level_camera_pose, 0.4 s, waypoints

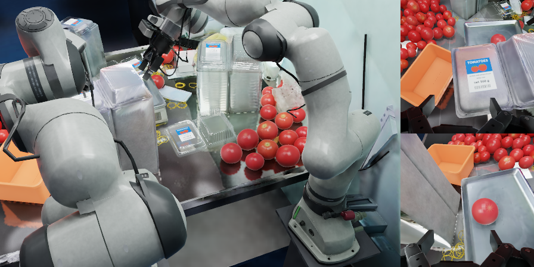R -218 764 1155, -58 75 -33, -29 18 94, 88. L -369 617 817, -15 87 46, 96 1 29, 88. Camera 1007, 0 68 74, 100 0 0
R445691539442575467471518594088 L408654454485587546596501529088

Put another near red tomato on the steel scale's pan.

R475680527442575470471516594088
